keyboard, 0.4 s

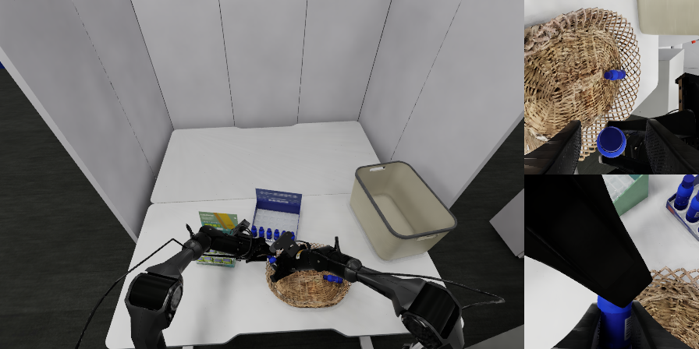R 23 830 391, -56 77 30, 65 19 73, 21. L -3 815 416, 84 54 2, 54 -84 -7, 48. Camera 994, -2 72 69, 100 3 0

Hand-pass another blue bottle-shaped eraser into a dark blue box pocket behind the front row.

R> x21 L> x4
